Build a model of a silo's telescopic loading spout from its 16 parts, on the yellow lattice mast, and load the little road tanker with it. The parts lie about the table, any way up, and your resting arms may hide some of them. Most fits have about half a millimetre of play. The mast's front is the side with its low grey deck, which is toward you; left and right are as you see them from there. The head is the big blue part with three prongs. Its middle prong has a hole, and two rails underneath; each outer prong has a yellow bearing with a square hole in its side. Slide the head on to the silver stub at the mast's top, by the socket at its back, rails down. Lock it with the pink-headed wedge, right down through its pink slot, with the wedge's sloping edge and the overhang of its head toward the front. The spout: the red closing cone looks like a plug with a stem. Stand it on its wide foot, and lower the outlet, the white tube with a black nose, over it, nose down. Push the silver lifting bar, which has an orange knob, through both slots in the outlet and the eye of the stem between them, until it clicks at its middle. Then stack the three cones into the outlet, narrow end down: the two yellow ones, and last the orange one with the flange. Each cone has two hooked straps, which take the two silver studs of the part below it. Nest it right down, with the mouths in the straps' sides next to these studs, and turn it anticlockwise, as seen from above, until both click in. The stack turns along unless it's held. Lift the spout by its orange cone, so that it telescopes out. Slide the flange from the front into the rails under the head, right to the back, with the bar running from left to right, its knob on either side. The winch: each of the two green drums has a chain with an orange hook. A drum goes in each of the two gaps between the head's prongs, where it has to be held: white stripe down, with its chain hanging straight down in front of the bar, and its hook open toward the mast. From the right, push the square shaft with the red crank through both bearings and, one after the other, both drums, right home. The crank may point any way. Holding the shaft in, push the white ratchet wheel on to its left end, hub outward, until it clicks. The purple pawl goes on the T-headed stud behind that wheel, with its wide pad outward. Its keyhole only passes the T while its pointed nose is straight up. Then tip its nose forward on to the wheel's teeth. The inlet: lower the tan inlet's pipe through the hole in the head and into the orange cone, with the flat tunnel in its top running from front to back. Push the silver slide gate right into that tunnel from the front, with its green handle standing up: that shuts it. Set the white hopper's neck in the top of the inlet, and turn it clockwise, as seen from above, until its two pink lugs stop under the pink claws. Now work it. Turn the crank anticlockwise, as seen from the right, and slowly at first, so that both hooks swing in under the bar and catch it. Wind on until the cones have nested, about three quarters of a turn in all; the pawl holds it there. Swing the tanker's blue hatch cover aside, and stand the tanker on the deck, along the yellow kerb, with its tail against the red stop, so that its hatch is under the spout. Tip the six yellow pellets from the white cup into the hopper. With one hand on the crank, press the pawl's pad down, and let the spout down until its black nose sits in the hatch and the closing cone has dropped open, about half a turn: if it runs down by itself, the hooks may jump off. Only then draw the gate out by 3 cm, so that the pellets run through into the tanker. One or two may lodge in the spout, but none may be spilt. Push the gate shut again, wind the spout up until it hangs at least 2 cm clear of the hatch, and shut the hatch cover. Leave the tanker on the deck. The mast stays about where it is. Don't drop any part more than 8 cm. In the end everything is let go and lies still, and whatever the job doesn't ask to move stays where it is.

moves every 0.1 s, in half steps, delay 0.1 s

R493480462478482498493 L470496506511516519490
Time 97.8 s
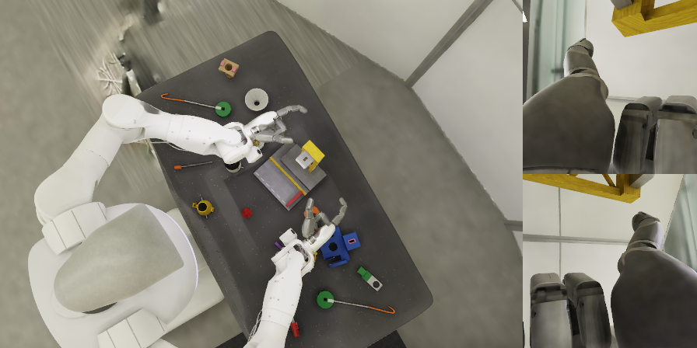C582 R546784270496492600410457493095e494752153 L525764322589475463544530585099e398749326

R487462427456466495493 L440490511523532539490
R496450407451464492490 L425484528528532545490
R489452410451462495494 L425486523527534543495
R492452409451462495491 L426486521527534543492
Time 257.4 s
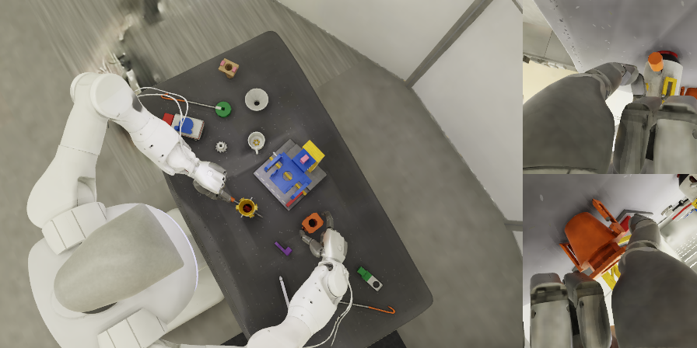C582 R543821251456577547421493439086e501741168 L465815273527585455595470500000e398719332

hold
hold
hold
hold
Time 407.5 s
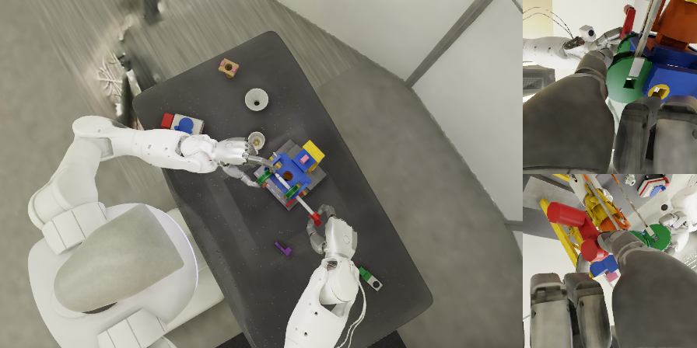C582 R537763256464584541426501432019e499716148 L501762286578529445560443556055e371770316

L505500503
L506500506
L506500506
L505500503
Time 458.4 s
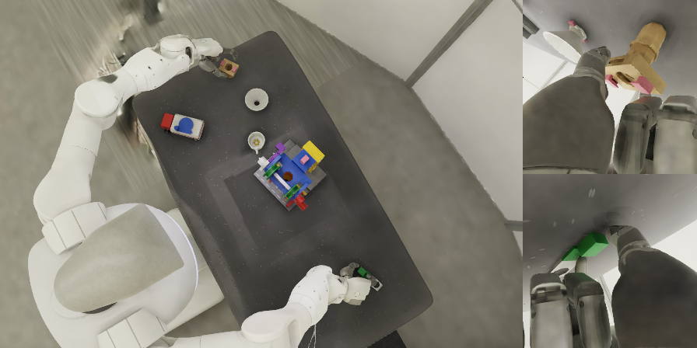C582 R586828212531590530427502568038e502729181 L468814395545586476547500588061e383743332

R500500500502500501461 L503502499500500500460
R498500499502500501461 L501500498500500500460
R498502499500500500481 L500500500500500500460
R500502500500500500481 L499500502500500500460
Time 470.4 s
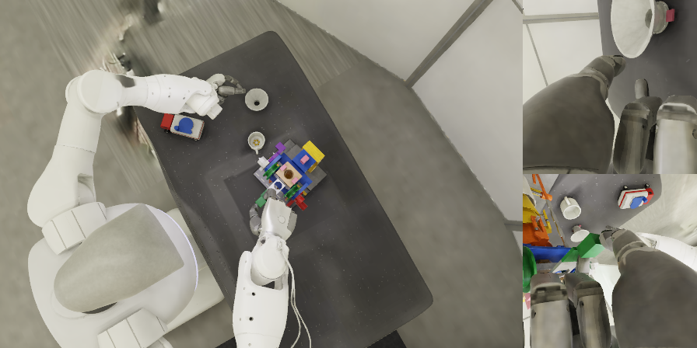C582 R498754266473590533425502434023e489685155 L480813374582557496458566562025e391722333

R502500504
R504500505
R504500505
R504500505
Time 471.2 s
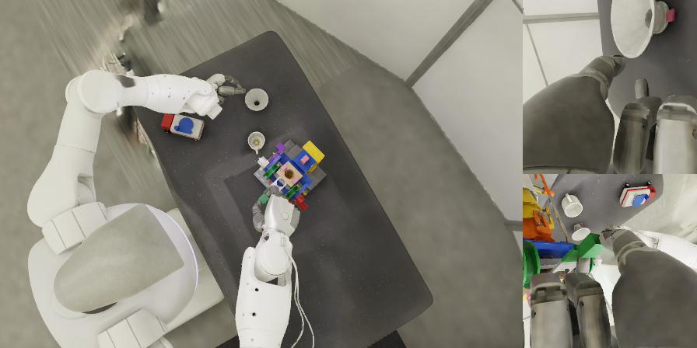C582 R500754268472590533425502433023e490685157 L480813374582557496458566562025e391722333

R504500505
R504500505
R507500504
R507502504
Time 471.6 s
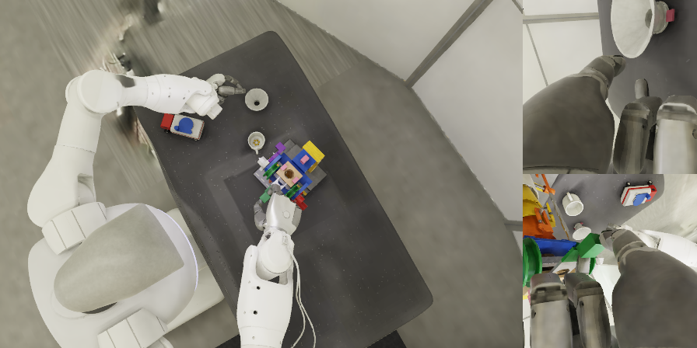C582 R501754269472590533425502433023e490685158 L481813374582557496458566562025e391722333

R504502505
R504500505
R507500504
R507500504
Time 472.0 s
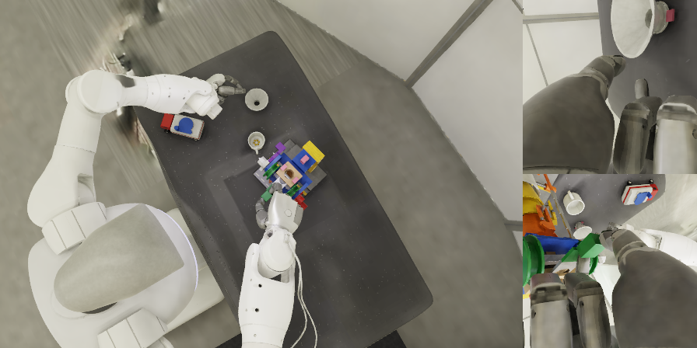C582 R502754270472590533425502433023e490686159 L481813374582557496458566562025e391722333

R506500506
R506500506
R507500504
R507500504
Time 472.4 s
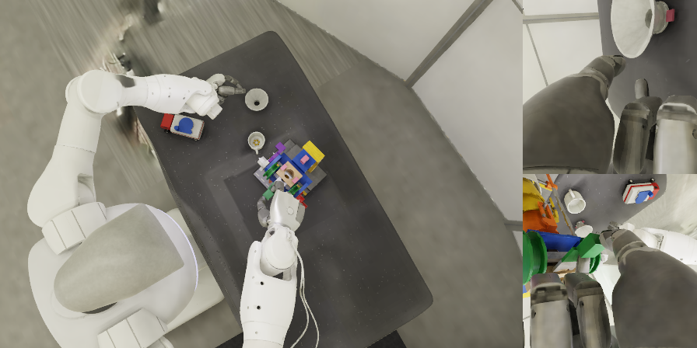C582 R504754272472590533426502433023e491686160 L481813374582557496458566562025e391722333

R506500506
R506500506
R505500503
R505500503
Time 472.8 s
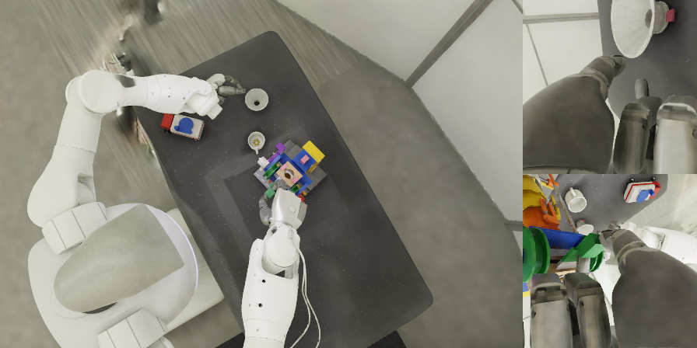C582 R505754273472590533425502433023e491686161 L481813374582557496458566562025e391722333

R507500504
R507500507
R507500507
R507500504
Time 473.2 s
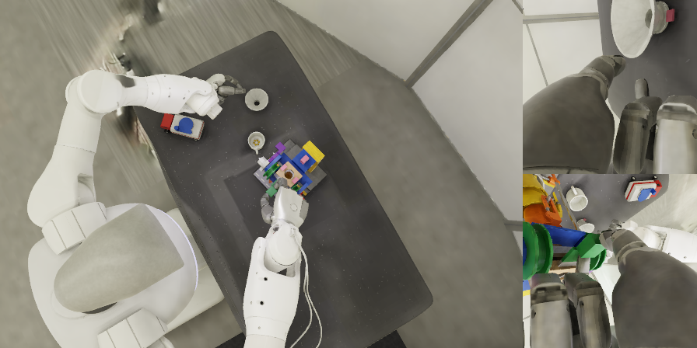C582 R506754274472590533425502433023e491686162 L481813374582557496458566562025e391722333

R505500503
R506500506
R506500506
R507500504
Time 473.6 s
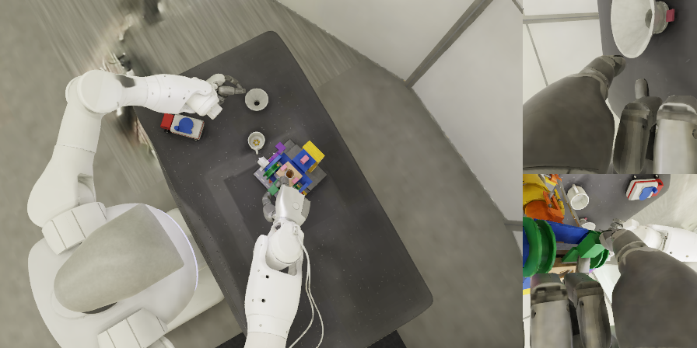C582 R507754275472590533425502433023e492686164 L481813374582557496458566562025e391722333

R507500504
R503500502
hold
hold
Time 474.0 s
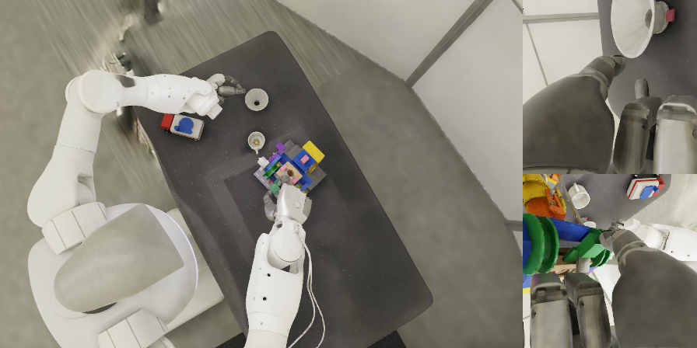C582 R508754276472590533426502433023e492687164 L481813374582557496458566562025e391722333

hold
R500500500500500500514
R500500500500500500509
R500500500500500500509
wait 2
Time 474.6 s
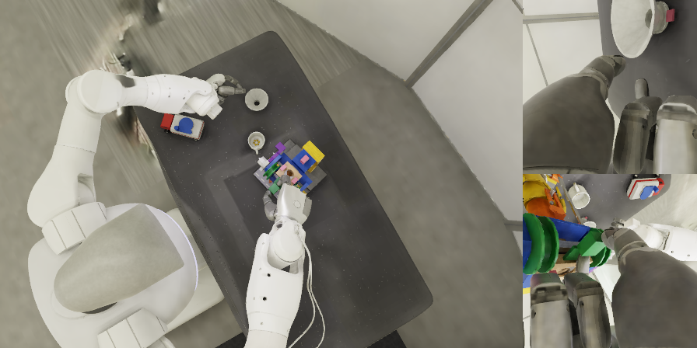C582 R508754276472590533426502433027e492687164 L481813374582557496458566562025e391722333

hold
R500498500508500488500
R500498500516500479500
R499496497520502477500
R499496497521502478500
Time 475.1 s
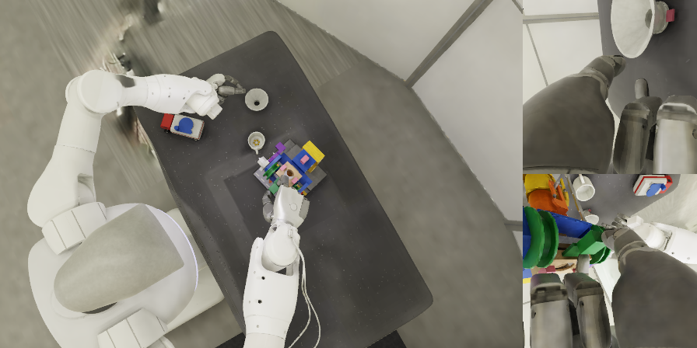C582 R508754276482590540426514434027e492687163 L481813374582557496458566562025e391722333

R502498501513500487500
R505500503
R506500506
R504500505501500498500
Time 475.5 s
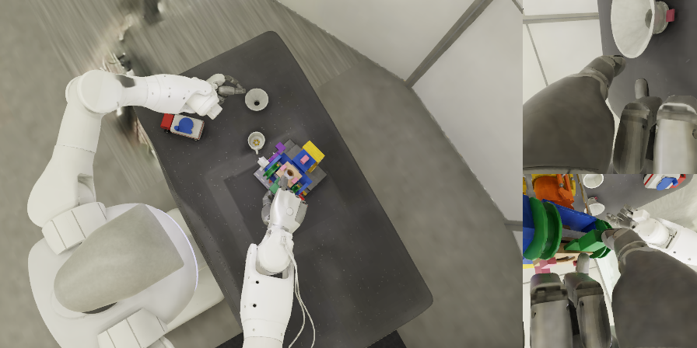C582 R509754276489588547427525436027e492687161 L481813374582557496458566562025e391722333

R504500505
R506500506
R506500506
R504502505
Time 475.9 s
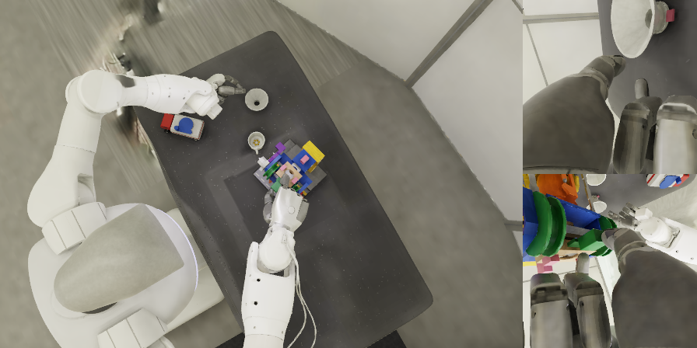C582 R510754277490587547427526436027e492687162 L481813374582557496458566562025e391722333

R502502504
R502500504
R503500507
R503500507
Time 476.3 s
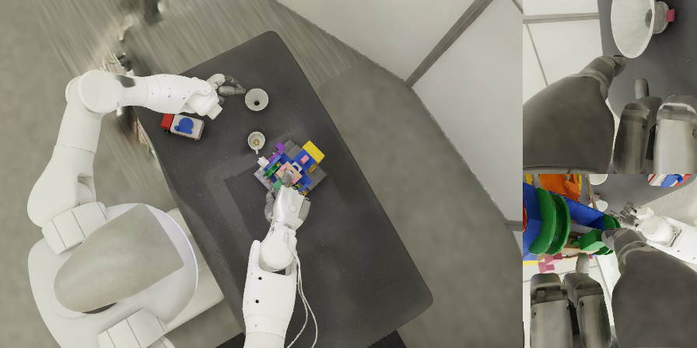C582 R511754278490587547427526436027e492688163 L481813374582557496458566562025e391722333

R504502505
R504502505
R502502504
R504500505
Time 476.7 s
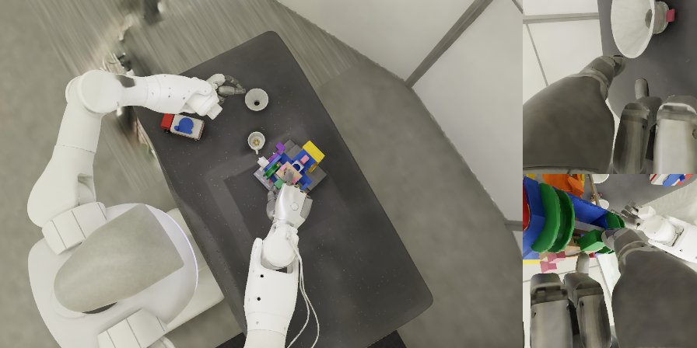C582 R512754279490587547427526436027e493688164 L481813374582557496458566562025e391722333

R504500505
R506502506
R500500500
R500500500
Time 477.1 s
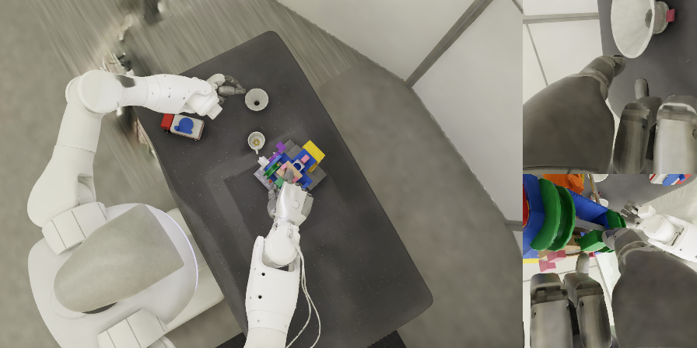C582 R512754280489587547428526436028e493688165 L481813374582557496458566562025e391722333

R503498499
R499498497
hold
hold
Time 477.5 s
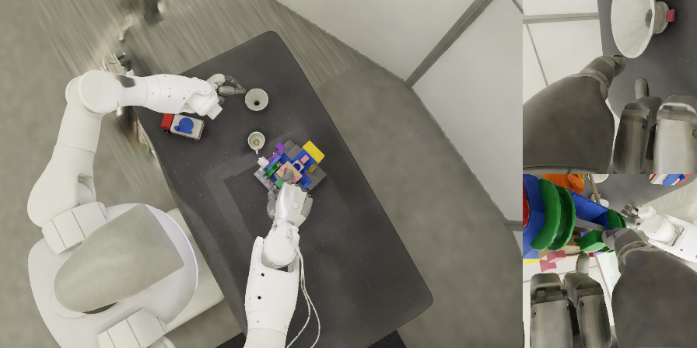C582 R512753280489588547428526436028e493688164 L481813374582557496458566562025e392722333

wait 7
R496486488 L513510501501502498500
R491472473 L529518502504504498500
R500474467506502513500 L536524500505506496500
R509480468510506525500 L536524500505508496500
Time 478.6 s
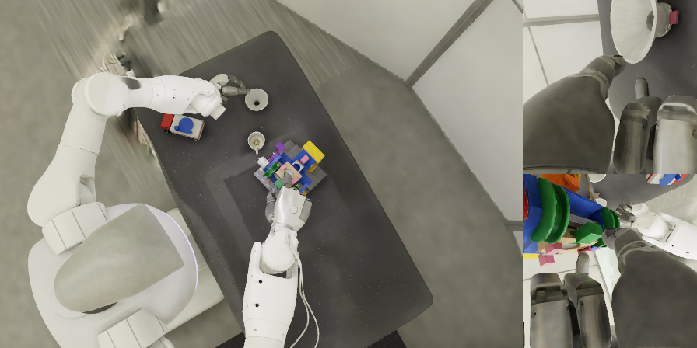C582 R511750276488587548427525436028e492687160 L484816375583555495460566564025e395725332

R518490471516510541500 L526520500504506498500
R524496477523512553500 L520514499
R527494477524514558500 L517512499501502498491
R527484477524514558500 L514510500501504498491
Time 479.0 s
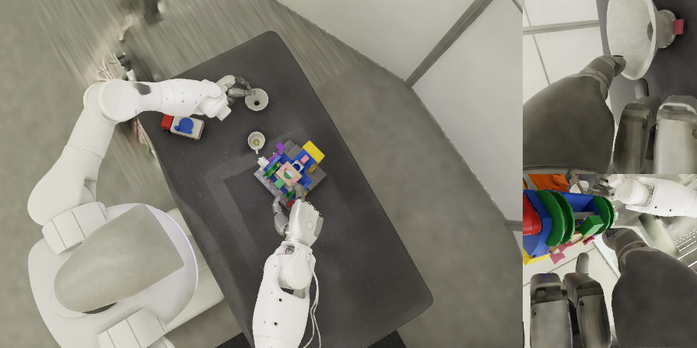C582 R515747271466572561417507445028e494695151 L490819375584554494463565567022e400729331

R527478477523512556507 L507506500501502498481
R527478477523512556506 L503502499500500500485
R525484476522514557506
R524492477524514558500
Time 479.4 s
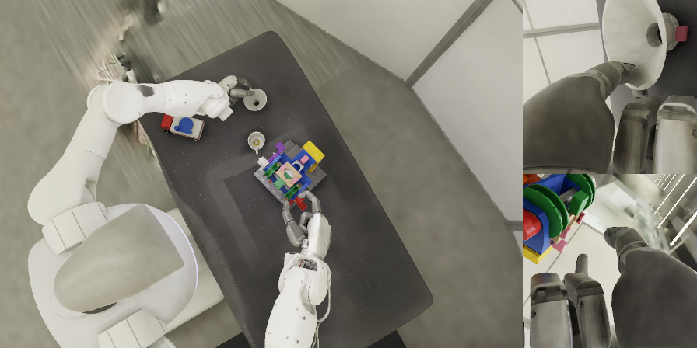C582 R521743266449541575414480453033e495704144 L491820375584553493465565567001e402731330

R526508479525514557505
R527522477522514557500
R527550477522512557500
R526570479525512557500
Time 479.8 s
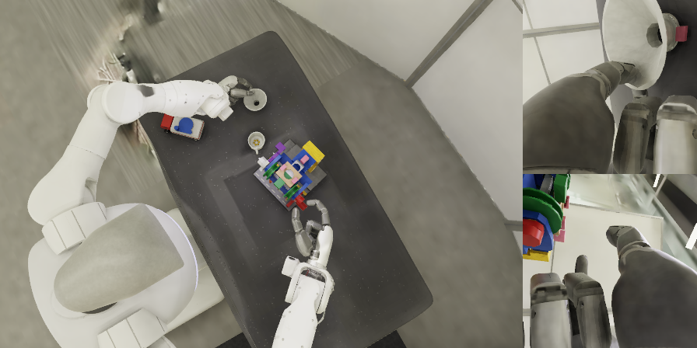C582 R527746261447503585424452455038e496712141 L491820375584553493465565567001e402731330

R520592480521512552500
R518602483518512545500
R516606486515510539500
R512606489513506535500e505576525
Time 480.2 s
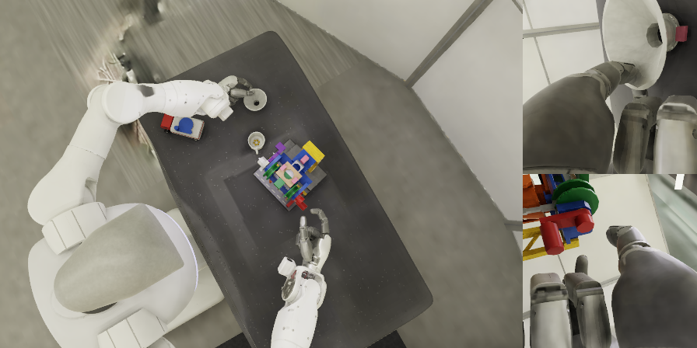C582 R532765257460473588441435453038e498724144 L491820375584553493464565567001e402731330

R504562493507502519500e500552512
R498520496
hold
hold
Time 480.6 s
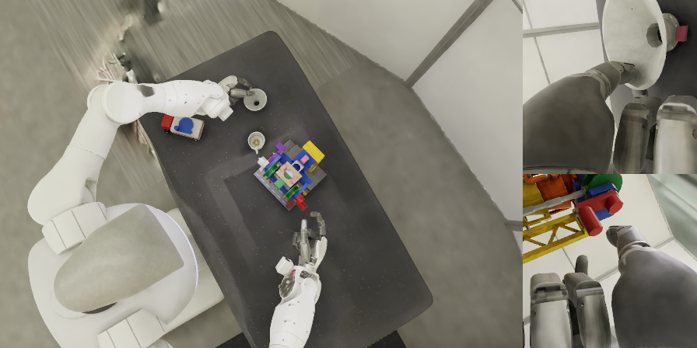C582 R533775256465465587448430451038e499732147 L491820375584553493464565567001e402730330

hold
L500472500
L501444498
L510424480501504498500
L516420460501506498500
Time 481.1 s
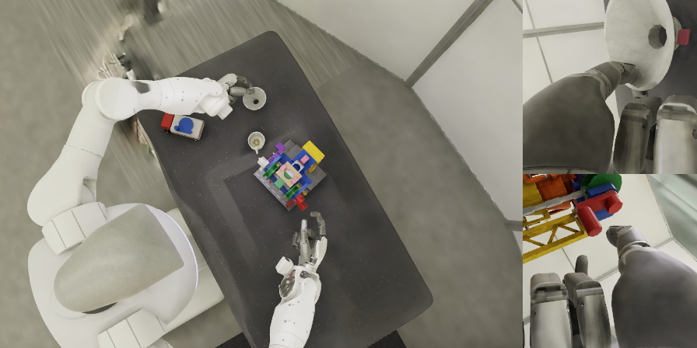C582 R533775256465465587448430451038e499732147 L491813374584554492464565567000e399725331

L520416454503506499500
L520416451503508499500
L521416449501508498500
L520416451500506500500
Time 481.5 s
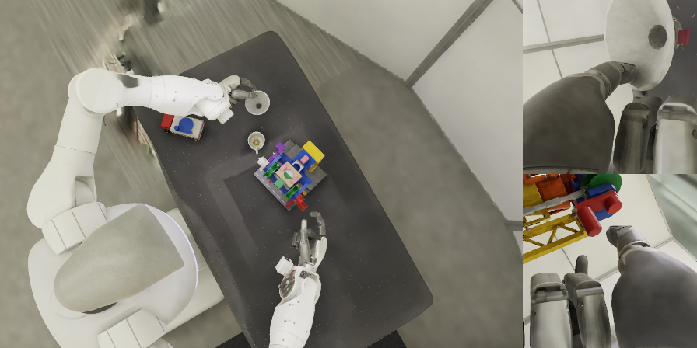C582 R533775256465465587448430451038e499732147 L495797363583554489468564570000e395714332

L520416451502508501500
L522414452503508499500
L523414450501508498500
L521416449501508498500
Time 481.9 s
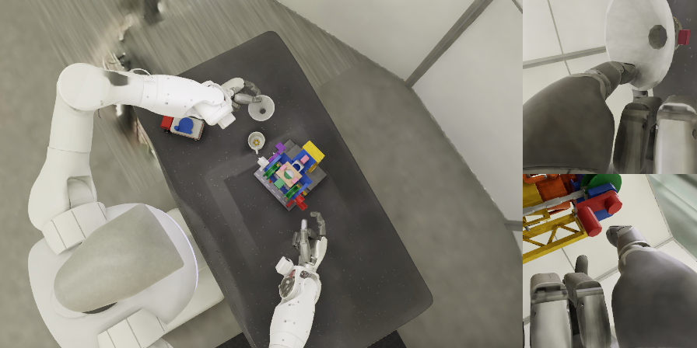C582 R533775256465465587448430451038e499732147 L499779353582555485471564571000e393704330

L519418448502508501500
L522418448502508501500
L523418446503508499500e512434467
L523420443501508498500e513430461
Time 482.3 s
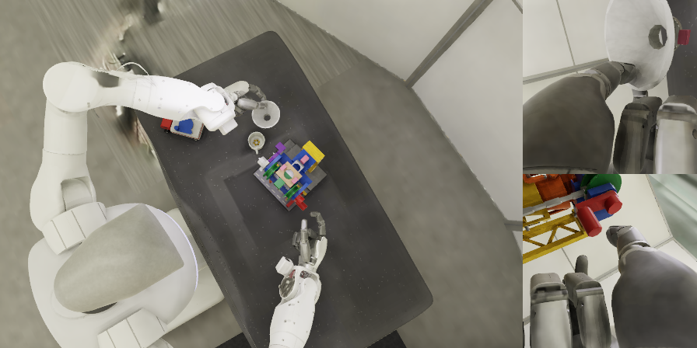C582 R533775256465465587448430451038e499732147 L503763342581556481474563573000e392695327

L525418440503510499500
L524424437502510501500
L526428431500510500500
L527432429500510500500e518446450
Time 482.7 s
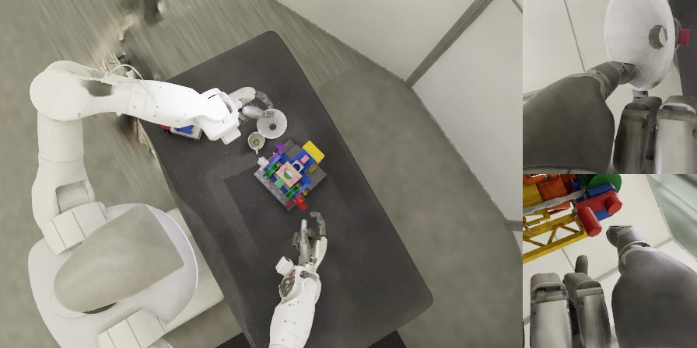C582 R533775256465465587448430451038e499732147 L508747329579556476478563575000e395683320

L519456448503508499500e519450453
L513476468504506498500
L509486475
L510486473500504500500e512476470
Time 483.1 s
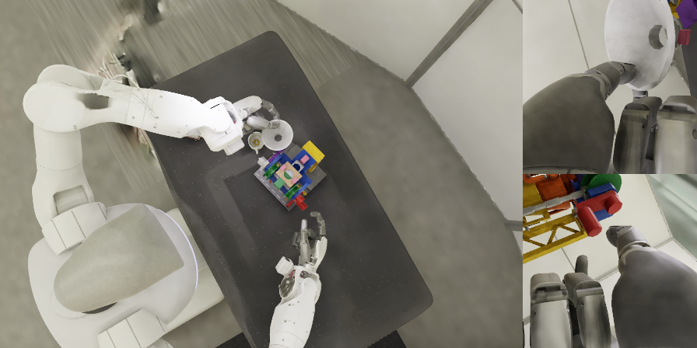C582 R533775256465465587448430451038e499732147 L511739319578557473481562576000e397676312

L510486473e514472464
L512482474503506499500
L511486476
L511492476500504500500
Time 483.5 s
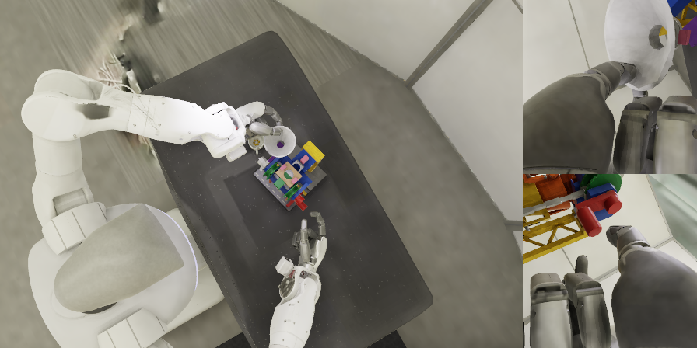C582 R533775256465465587448430451038e499732147 L513737314577557471483562577000e400672307

L510496473e514486475
L511500472500504500500e514484471
L511498472503506499500
L510498473502506501500
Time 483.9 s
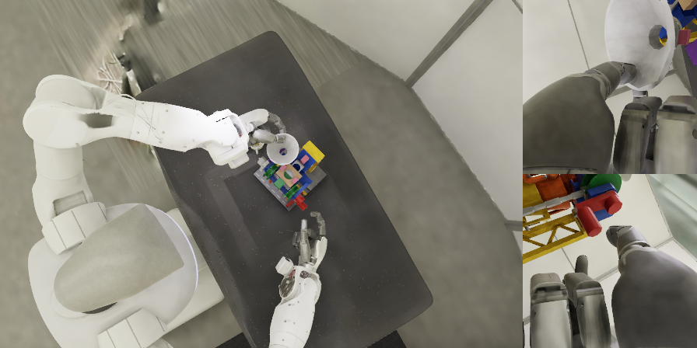C582 R533775256465465587448430451038e499732147 L515736309576557469484562577000e402670303

L510498473
L509500475500504500500
L506500483
L506502487e509492482
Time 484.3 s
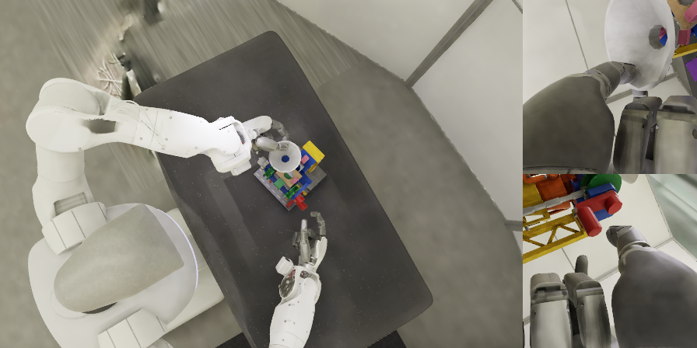C582 R533775256465465587448430451038e499732147 L516737304575558468486561578000e404669301

L507506485501502498500e510492480
L508506484
L506506487500504500500
L505506489
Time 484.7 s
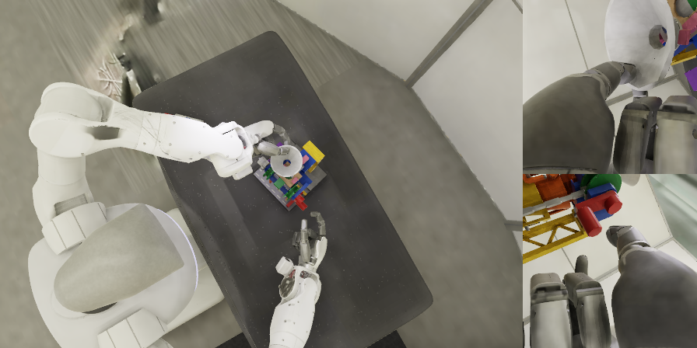C582 R533775256465465587448430451038e499732147 L517738301574558467486561578000e406668299

L505506489
L505504489
L505504489
L504502491
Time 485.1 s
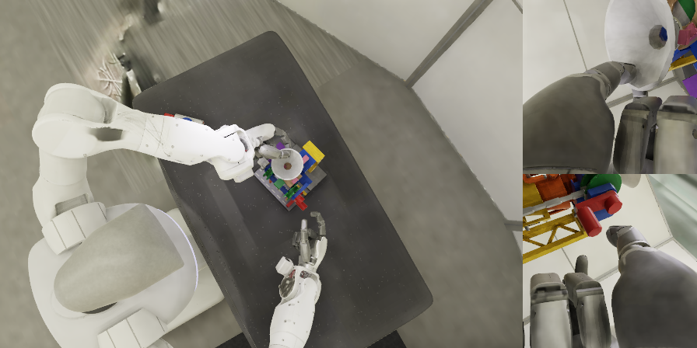C582 R533775256465465587448430451038e499732147 L518739300574558466487561578000e407669298

L503502492501504498500e504494486
L503502492e504494486
L504502491
L504502491
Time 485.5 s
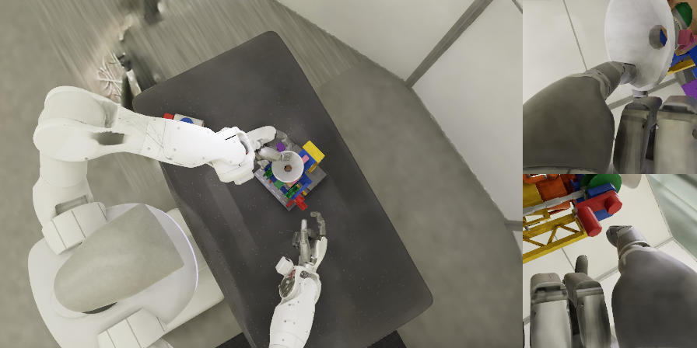C582 R533775256465465587448430451038e499732147 L519740298574558466488561578000e408668297

L504502493
L504502493
L503502492
L503502492
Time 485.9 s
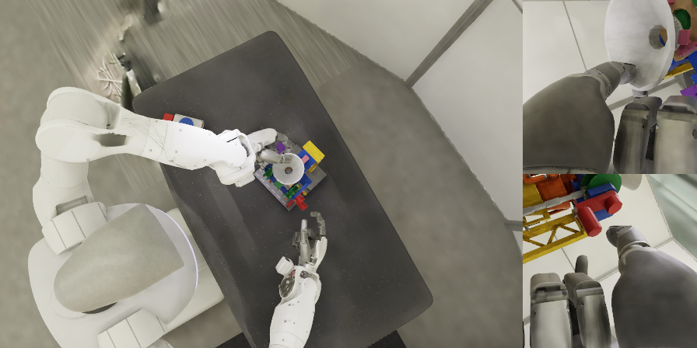C582 R533775256465465587448430451038e499732147 L519741297574558466488561578000e409668296

L504502493500502500500
L504502493
L503502492
L502500497
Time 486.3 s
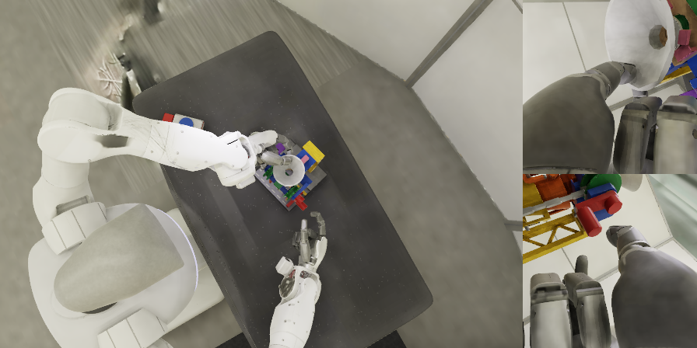C582 R533775256465465587448430451038e499732147 L520742296573558465488561578000e410669296

hold
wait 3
L501502498498500503500
L501504498496496507500
L500506500497496508500
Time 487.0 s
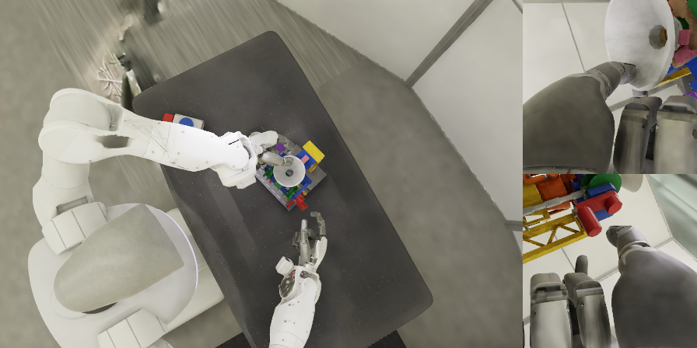C582 R533775256465465587448430451038e499732147 L520742295573559465487562578000e410669296

L502508501497496508500
L502508501495494508500
L500506500496494507500
L501506498
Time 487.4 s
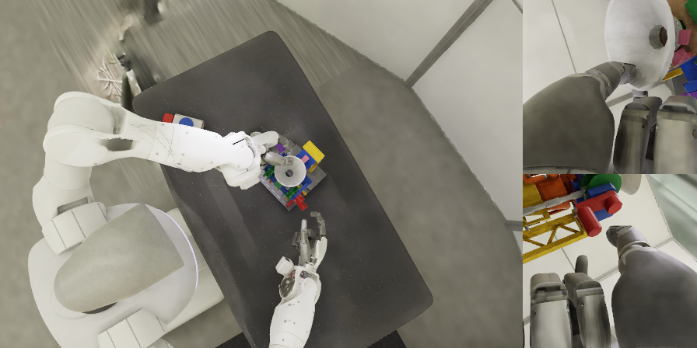C582 R533775256465465587448430451038e499732147 L520743296571562466481563575000e412669294

L500508500499500502500e507496485
L500508500e507496485
L503506499
L500506500
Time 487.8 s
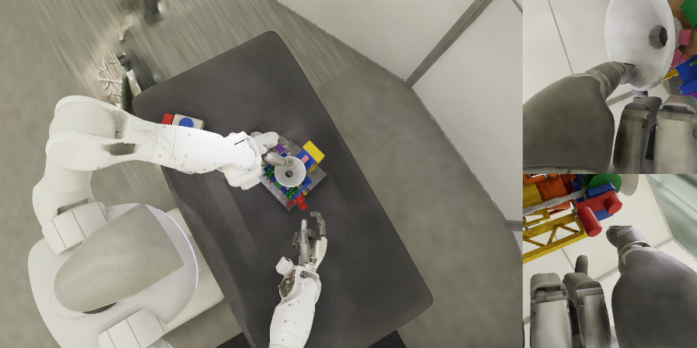C582 R533775256465465587448430451038e499732147 L520745296570563466480563575000e413669292

L500506500
hold
L500500500
hold
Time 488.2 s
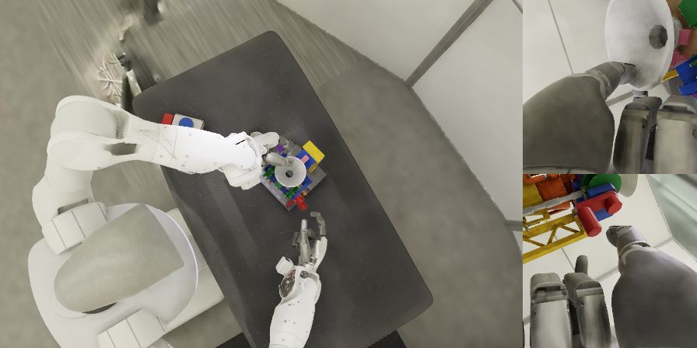C582 R533775256465465587448430451038e499732147 L520746296570563466480563575000e413669292

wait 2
L503500499500506500500
L503500499500510500500
L506500499500516500500
L506500499500520500500
L506500499500520500500
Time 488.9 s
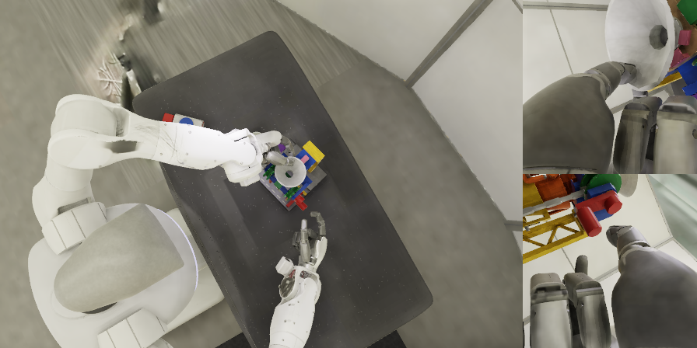C582 R533775256465465587448430451038e499732147 L521745295566563459487563576000e413670293

L507500497500522500500
L506500499500518500500
L506500499500516500500
L507500497500520500500e508502495
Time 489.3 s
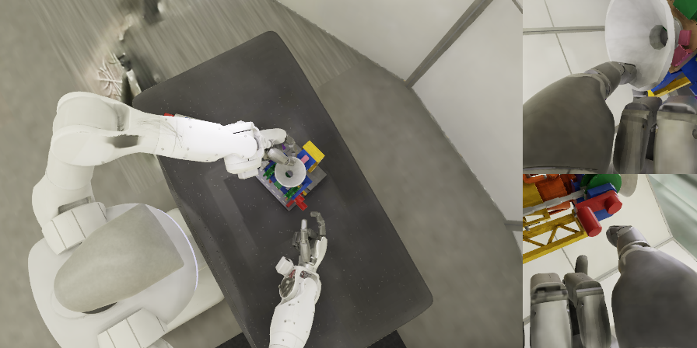C582 R533775256465465587448430451038e499732147 L522745295560563450498563577000e414671295

L506500499500520500500e507500493
L505500496500520500500
L507500497500520500500
L507500497500518500500
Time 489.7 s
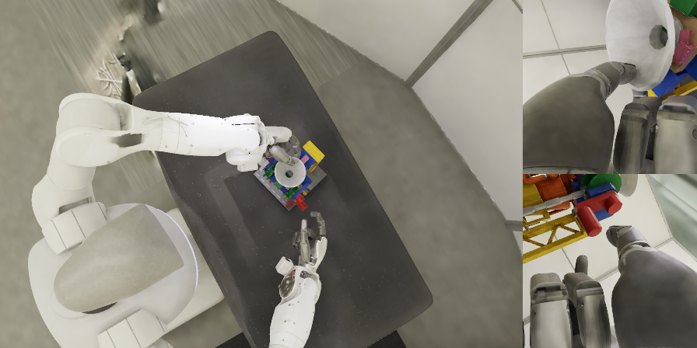C582 R533775256465465587448430451038e499732147 L524745294551563442510563577000e415671295

L505500496500520500500
L505500496500522500500
L504500498498518499500
L505500496498518499500e514506493
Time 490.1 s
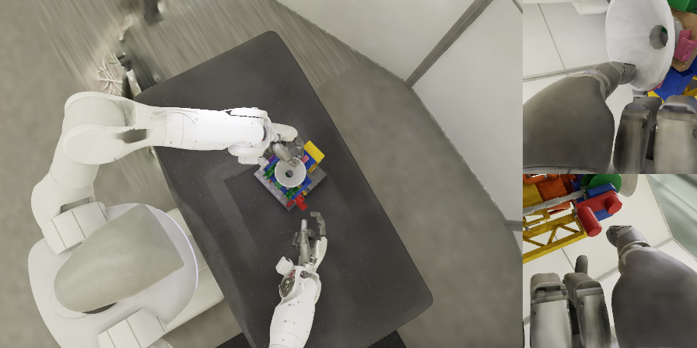C582 R533775256465465587448430451038e499732147 L525745293542563435521563574000e417674296

L505500496500522500500e517508489
L506500494502518501500
L505502496500518500500
L504502493500522500500
